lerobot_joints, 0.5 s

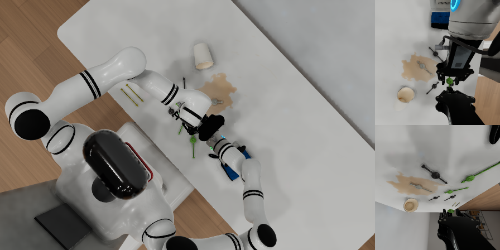R joints 34 91 28 65 146 -38 -113, 280 6 87, 3 84 -55, -100 3 0, 37. L joints -88 -111 152 63 -80 -78 11, 281 42 87, 0 18 -98, -100 3 0, 2. Camera 197 -74 1321, 5 5 -100, 69 -72 0
{"right_j1.pos": 33.8, "right_j2.pos": 91.3, "right_j3.pos": 27.7, "right_j4.pos": 64.7, "right_j5.pos": 145.7, "right_j6.pos": -38.4, "right_j7.pos": -112.7, "right_grip.pos": 60, "left_j1.pos": -88.4, "left_j2.pos": -111.0, "left_j3.pos": 152.2, "left_j4.pos": 62.9, "left_j5.pos": -80.0, "left_j6.pos": -78.4, "left_j7.pos": 11.4, "left_grip.pos": 3}

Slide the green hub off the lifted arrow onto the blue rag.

{"right_j1.pos": 34.0, "right_j2.pos": 92.0, "right_j3.pos": 28.1, "right_j4.pos": 63.2, "right_j5.pos": 145.8, "right_j6.pos": -39.6, "right_j7.pos": -113.4, "right_grip.pos": 21, "left_j1.pos": -88.5, "left_j2.pos": -111.0, "left_j3.pos": 152.3, "left_j4.pos": 62.9, "left_j5.pos": -80.0, "left_j6.pos": -78.4, "left_j7.pos": 11.4, "left_grip.pos": 0}
